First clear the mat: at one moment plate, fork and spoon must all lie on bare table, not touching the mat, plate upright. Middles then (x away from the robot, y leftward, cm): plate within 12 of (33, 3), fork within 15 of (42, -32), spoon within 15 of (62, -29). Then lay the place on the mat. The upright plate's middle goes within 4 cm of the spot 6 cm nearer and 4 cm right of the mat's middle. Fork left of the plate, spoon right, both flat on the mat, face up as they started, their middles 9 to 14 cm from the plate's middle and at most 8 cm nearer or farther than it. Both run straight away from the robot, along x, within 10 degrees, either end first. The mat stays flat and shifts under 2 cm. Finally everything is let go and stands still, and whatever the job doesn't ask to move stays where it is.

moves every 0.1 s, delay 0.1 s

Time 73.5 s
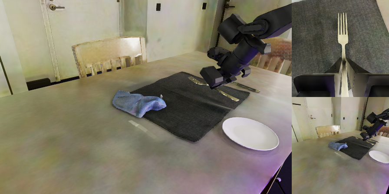C527 R560566401474588540583500555006

R487500494500498500494
R490499496
R490498496
R489500495500499500494
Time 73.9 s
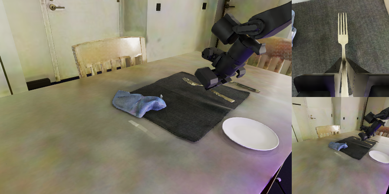C527 R556566399473588540582500557006

R486499494500498500494
R486500494
R487500495500498500494
R487500494
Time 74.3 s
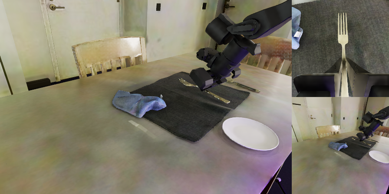C527 R551566397472588539581500559006

R486500494500498501494
R491500495
R491501496500499500494
R489501497501499500494
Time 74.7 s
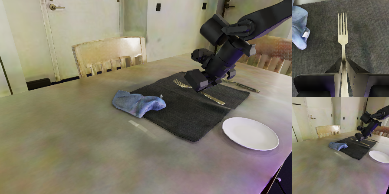C527 R546566395471588538580500561006

R485503494500498500494
R486503494500498500494
R487502494
R488502494500498500494
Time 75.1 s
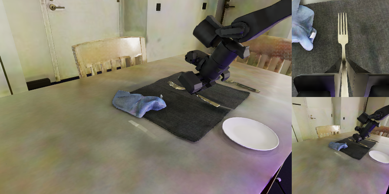C527 R541567392470588538578500563006

R488503495
R490501498
R493504497
R496507499
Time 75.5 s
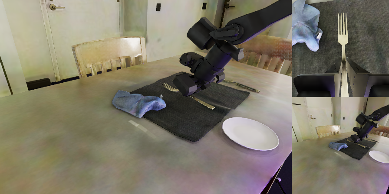C527 R537568391470588537577500564006

R497508499500499500494
R496507498
R497507499
R498506499
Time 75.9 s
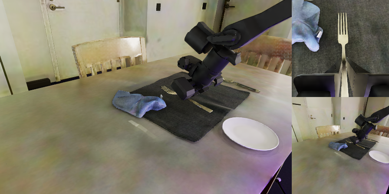C527 R536571390470588537577500564006

R497505499
R497504499
R498503500
R498503500
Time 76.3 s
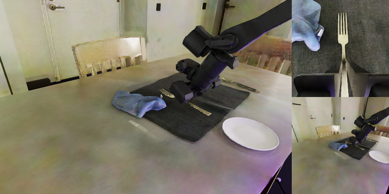C527 R535573390470588537576500565006

R498505499
R498504499
R498504499501499501494
R498504500
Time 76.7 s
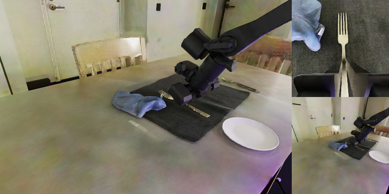C527 R534575389469588537576500565006

R498505499
R497503500
R498504500
R498502500
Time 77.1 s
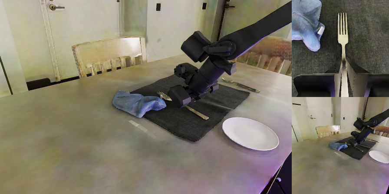C527 R533577389469588537576500565006

hold
hold
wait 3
R500500501500500500524
R500500500500500500524
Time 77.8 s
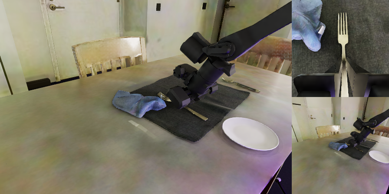C527 R533577389468587537576500565009

R499499500500500500520
hold
hold
hold
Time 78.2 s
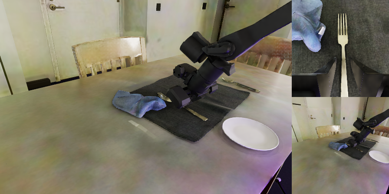C527 R533577389468587537576500565030

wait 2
R506489495499501500500
R510477490499502501500
R513480490499504503500
R512490491498506505500
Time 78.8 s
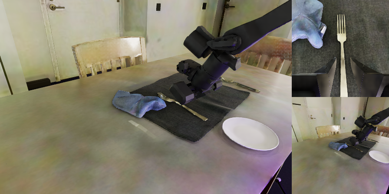C527 R536571386468587537578501563030

R511496491497507505500
R511495491497507505500
R508495493498505504500
R509497493498505504500
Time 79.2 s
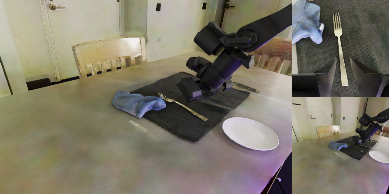C527 R540569383467587537583508555030

R510498492498507504500
R511498491498507504500
R511497491498507505500
R509497493498505504500
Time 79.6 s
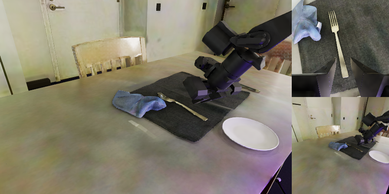C527 R544568379465586538587514547030

R509499493498505504500
R510499492498506504500
R512500491497507505500
R511499490497507505500
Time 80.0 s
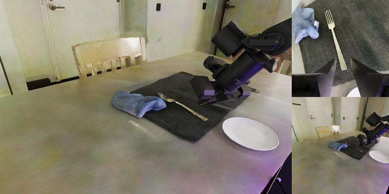C527 R548568377464585539589520540030

R509499493498505504500
R509500493498505504500
R510500492497506504500
R512500490497507505500
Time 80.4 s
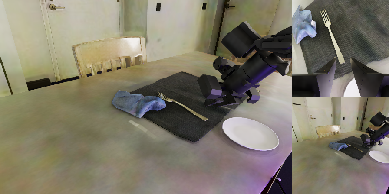C527 R552568373462584539591527531030

R512499491497507505500
R510500493498505504500
R509500493498505504500
R510500492497506504500
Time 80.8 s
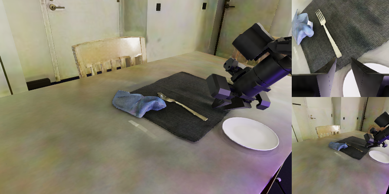C527 R556567369461583540592533523030

R512500491497507505500
R511500491497507505500
R508500493498505504500
R509500493498505504500
